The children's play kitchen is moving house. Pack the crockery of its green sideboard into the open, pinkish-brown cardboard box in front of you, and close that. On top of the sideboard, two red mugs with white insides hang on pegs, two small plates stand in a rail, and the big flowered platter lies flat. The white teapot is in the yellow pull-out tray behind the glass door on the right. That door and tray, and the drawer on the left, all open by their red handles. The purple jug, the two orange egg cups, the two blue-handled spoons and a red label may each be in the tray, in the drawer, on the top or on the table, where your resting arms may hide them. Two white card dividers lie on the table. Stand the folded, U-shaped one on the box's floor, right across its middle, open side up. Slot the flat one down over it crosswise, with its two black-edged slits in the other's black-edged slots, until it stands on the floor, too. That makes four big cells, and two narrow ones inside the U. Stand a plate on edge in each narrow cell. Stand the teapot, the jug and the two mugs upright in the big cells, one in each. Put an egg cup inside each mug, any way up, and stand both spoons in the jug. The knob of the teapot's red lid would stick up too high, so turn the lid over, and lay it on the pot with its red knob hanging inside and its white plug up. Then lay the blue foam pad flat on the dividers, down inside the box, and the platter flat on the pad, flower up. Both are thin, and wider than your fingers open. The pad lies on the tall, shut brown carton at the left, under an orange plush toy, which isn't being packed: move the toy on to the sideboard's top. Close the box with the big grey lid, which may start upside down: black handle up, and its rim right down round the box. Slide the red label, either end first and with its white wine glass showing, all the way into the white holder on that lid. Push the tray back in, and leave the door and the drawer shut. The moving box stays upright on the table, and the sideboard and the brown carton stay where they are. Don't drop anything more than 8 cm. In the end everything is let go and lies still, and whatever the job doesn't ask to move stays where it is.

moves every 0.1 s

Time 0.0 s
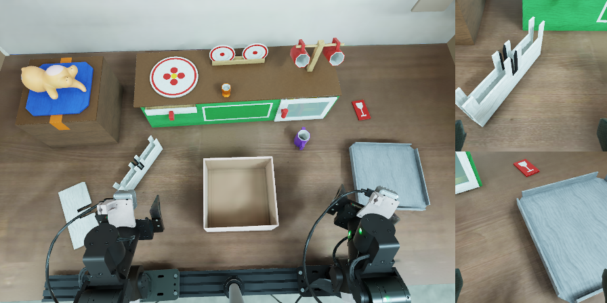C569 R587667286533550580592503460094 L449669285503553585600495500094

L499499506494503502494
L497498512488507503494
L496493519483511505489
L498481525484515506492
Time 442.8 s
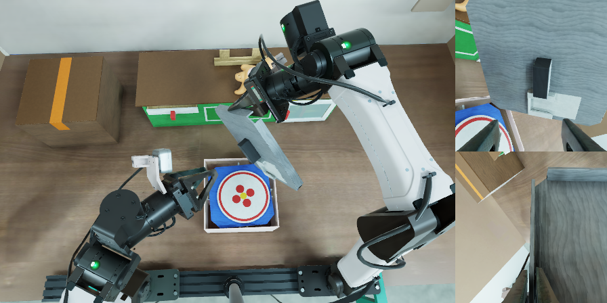C569 R505621321423563496555564446003 L496633291575521562552424463043

R478494494486499515498
R481498492486498514498
R486504491485498512498
R489507492486498511498
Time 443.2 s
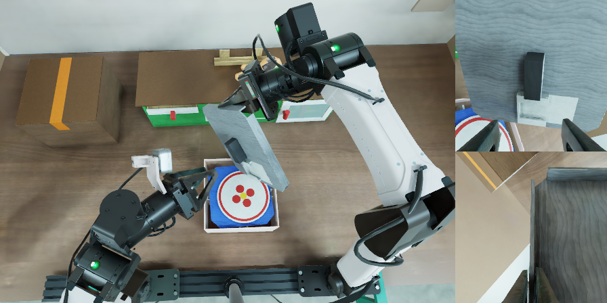C569 R500621322416554492547564440003 L496633291575521562552424463043

R492506492488498510498
R494505493489498509498
R495505493489498509498
R495504493490498509498
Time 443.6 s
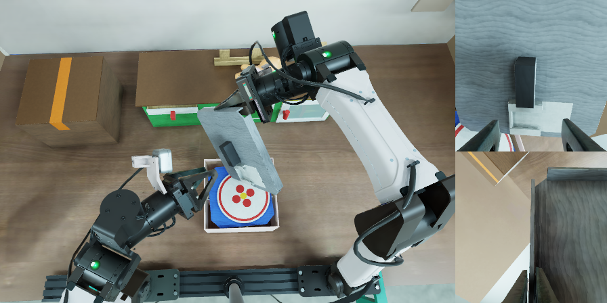C569 R498623321413547488543563435003 L496633291575521562553424463043

R496503493491498507498
R498500493493498506498
R498499494495498505498
R499500494495498504498
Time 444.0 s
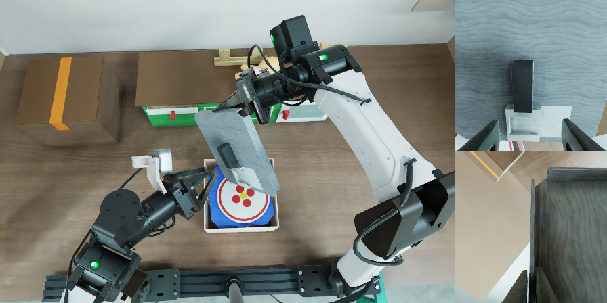C569 R498624321412545487541562433003 L496633291575521562553424463043

R499500494496499504498
R499500494496499504498
R500498495497499503498
R501494496
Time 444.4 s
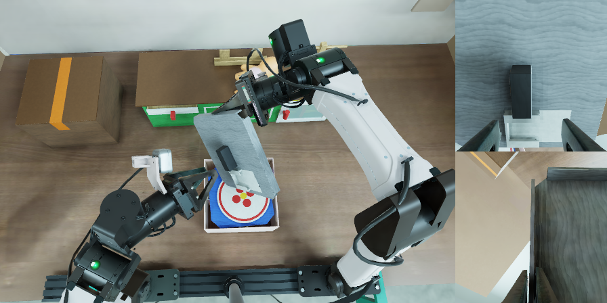C569 R497625320411542484541560431003 L496633291575521562553424463043

R501495497
R501496498
R501497499
R502497499
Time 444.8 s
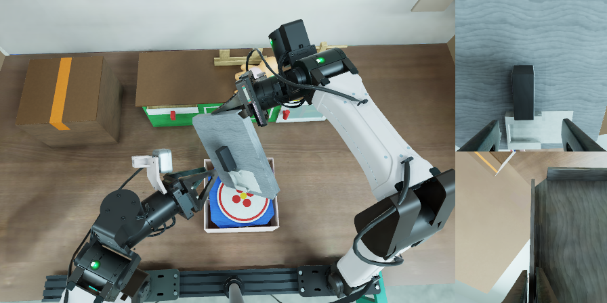C569 R497624320410541484540560431003 L496633291575521562553424463043

R502497499
R501498499
R501498499
R501497499
R501496500
R501497500
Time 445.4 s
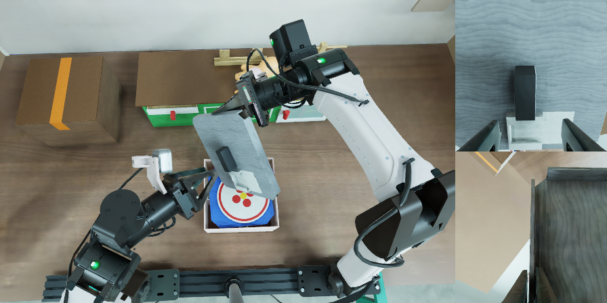C569 R497624319410541484540561431003 L496633291575521562553424463043

hold
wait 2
L505502505
L510504510500500501500
L514509514
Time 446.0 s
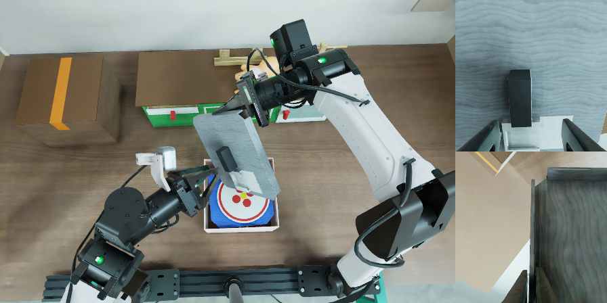C569 R497624319410541484540561431003 L499633293576520561552424461043

L513511516498498503500
L507507512499498502500
L505504511
L506500510
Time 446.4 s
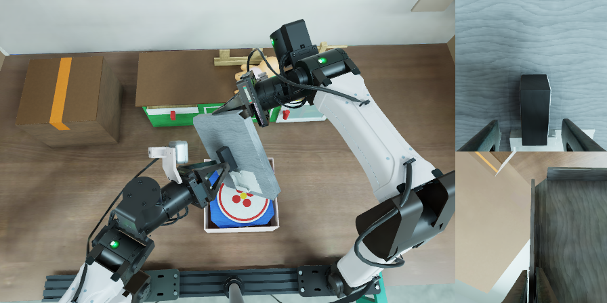C569 R497624319410541484540560431003 L502637297575524561554424463043

L507500509
L505499507
L504497507
L505496507
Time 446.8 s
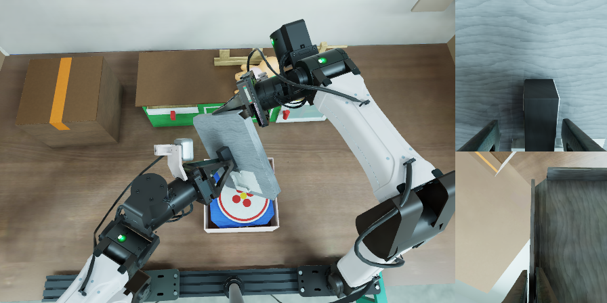C569 R497624319410541484540560431003 L504639299575525561554425463043

L506496508
L507495509
L505494507
L503492506
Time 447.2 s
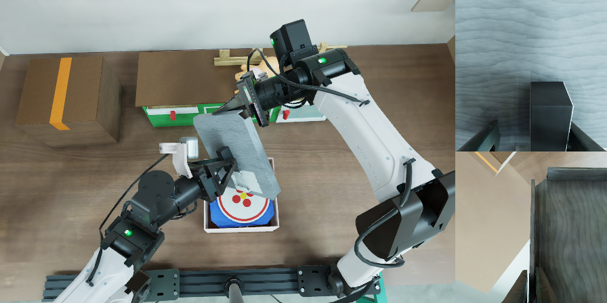C569 R497624319410541484540561431003 L506641300575526561555425464043

L501488505
L501489504
L501489504
L501489504502499499492
L501489504502499499492
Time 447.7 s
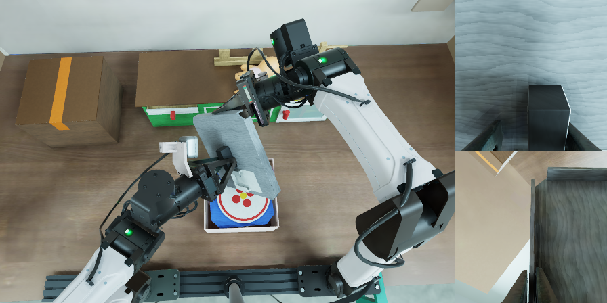C569 R497624320410541484540561432003 L506640300575525562555425464037

L501491503501499499484
L500496502500499500484
L500499500500500500484
L499501500499500500486
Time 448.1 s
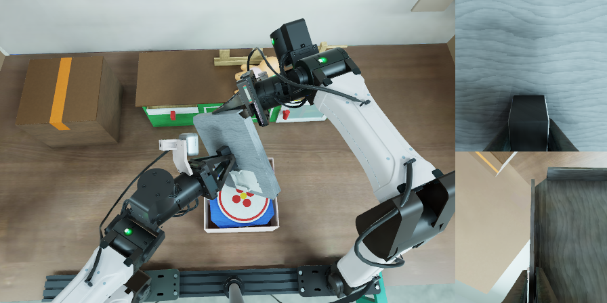C569 R497624320410541484540561432003 L506638301575523562554425463020

L499502500499500501487
L499502500499500501492
L499502500499500500492
L500502500500500500492
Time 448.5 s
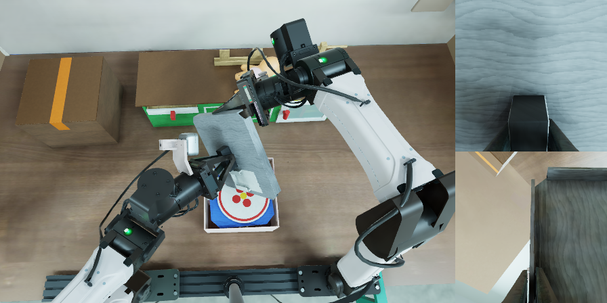C569 R497624320410541484540561431003 L506638301575523562554425463020

L500502499
L500503499
L500502500
L500502500
L500503499
L500503499
L500503499
L500503500
L499503500
L499502499
L500502499
L500502499
R499500499500500500520 L500502499
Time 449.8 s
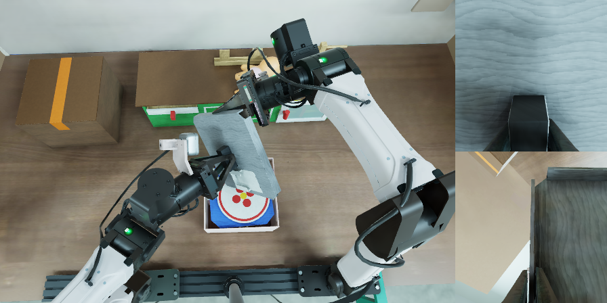C569 R497624320410541484540561432006 L506638301575523562554425463020

R499500499500500500520 L500502499
R499500499499500500513
L500496501
L500496501
L500496501
R513494502500500500500 L501496500
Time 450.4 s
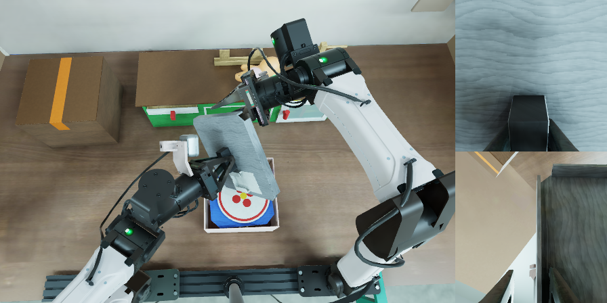C569 R498624319410542484540560431021 L506639301575524562555425463020

R527488505 L501496500
R526487508504499500500 L500496501
R523494513515498499500 L500496501
R521505511520497496500 L500496501
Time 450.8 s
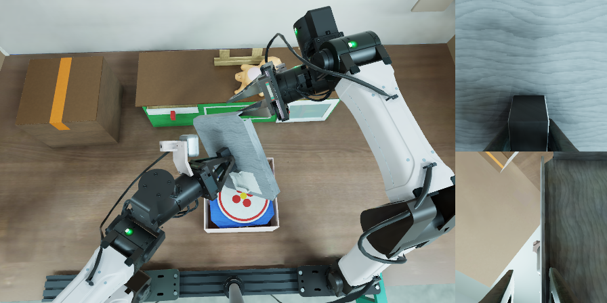C569 R506616319410541486539563433021 L506639301575524562555425463020

R522512509523498492500 L500494500498500502490
R523512507526498490500 L501492500496500505490
R525512501528498488500 L502485501496500506490
R527515499528498487500 L502478502498500507490
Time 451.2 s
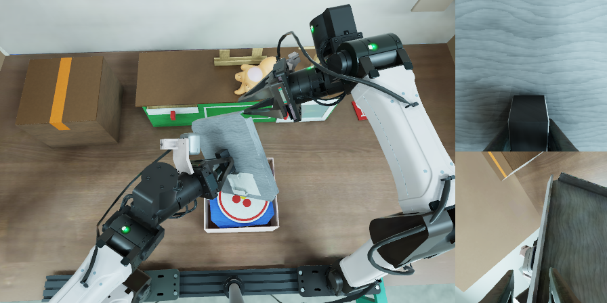C569 R512615320413548495544575451021 L505640300572536559560425472020

R530520498526498486500 L504481501496501509490
R531524498525498484500 L505485500495501511490
R533526497524497483500 L506488499494501513490
R535526496524496482500 L506490498493501514490
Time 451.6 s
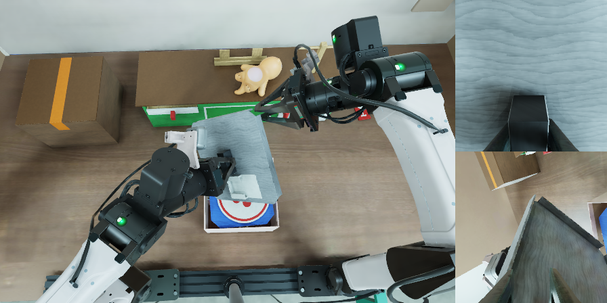C569 R521617316418557507553580472021 L506638298567553553570431480020

R537527495524496481500 L507493498493501515490
R538528494524495481500 L507497498492500516490
R539529491523494480500 L508501498492500516490
R540529491522493479500 L507504498491499516490
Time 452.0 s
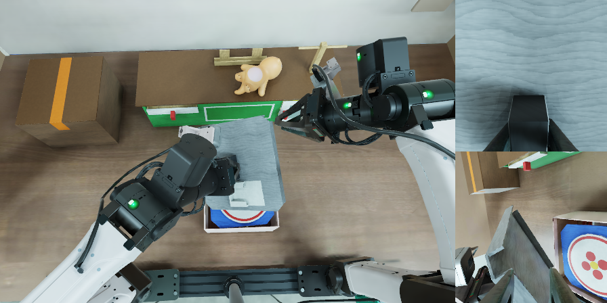C569 R531621312426565519565576494021 L508640295555572542582444488020

R541530491521493478500 L507507497490499516490
R542531490520492477500 L508509497490499516490
R543532489519492476500 L508511497489499516490
R544532489518491475500 L508513496489499516490
